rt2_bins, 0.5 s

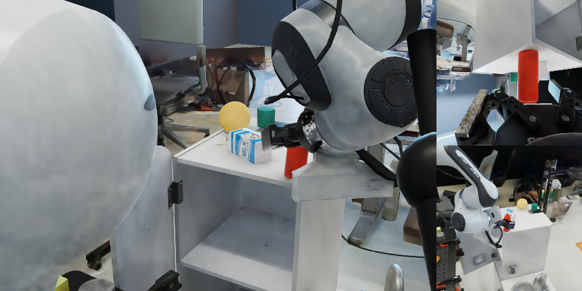R 621 97 58, 64 60 -49, -69 73 0, 80. Camera -92 -243 341, 77 54 -35, 58 -82 0

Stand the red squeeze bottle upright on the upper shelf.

0 128 128 128 128 128 128 38
